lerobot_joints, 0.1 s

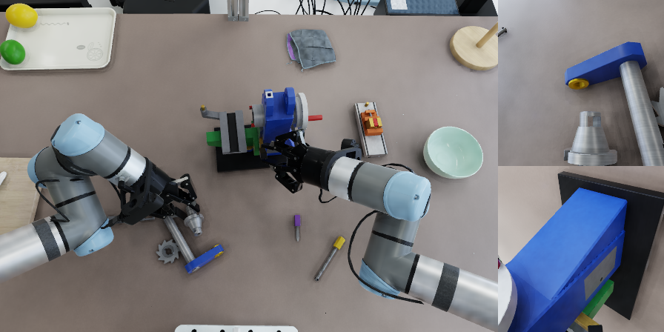R joints 26 -66 81 -11 88 151, 481 -68 114, 45 70 -56, -76 -2 -64, 33. L joints -33 -121 -71 -154 -137 72, 370 114 25, -29 -53 -80, -41 82 -40, 37. Camera 211 -16 774, 34 -2 -94, 0 -100 1
{"right_j1.pos": 26.4, "right_j2.pos": -66.2, "right_j3.pos": 81.3, "right_j4.pos": -10.5, "right_j5.pos": 87.7, "right_j6.pos": 151.2, "right_grip.pos": 38, "left_j1.pos": -33.3, "left_j2.pos": -121.3, "left_j3.pos": -71.3, "left_j4.pos": -153.8, "left_j5.pos": -137.3, "left_j6.pos": 72.3, "left_grip.pos": 42}

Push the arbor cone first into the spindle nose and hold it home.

{"right_j1.pos": 26.4, "right_j2.pos": -66.2, "right_j3.pos": 81.3, "right_j4.pos": -10.5, "right_j5.pos": 87.7, "right_j6.pos": 151.2, "right_grip.pos": 37, "left_j1.pos": -33.3, "left_j2.pos": -121.3, "left_j3.pos": -71.3, "left_j4.pos": -153.8, "left_j5.pos": -137.3, "left_j6.pos": 72.3, "left_grip.pos": 38}
